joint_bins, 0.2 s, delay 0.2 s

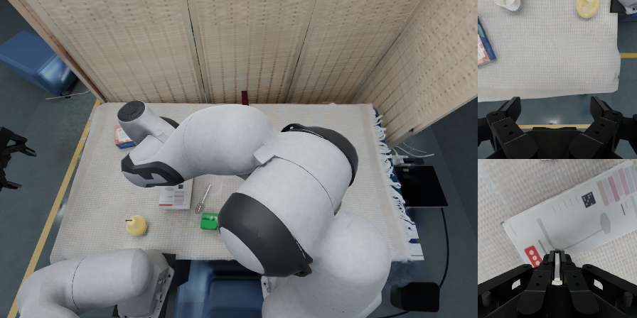R joints 25 24 28 -117 -14 138 128, 373 223 129, -1 3 -100, -92 38 2, 6. L joints 16 -38 28 -144 18 109 77, 247 531 332, 0 0 -100, -100 -1 0, 85. Camera 79 -67 884, 40 2 -91, 7 -100 1

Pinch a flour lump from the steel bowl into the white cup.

132 138 130 144 124 122 108 1 128 128 128 128 128 128 128 255
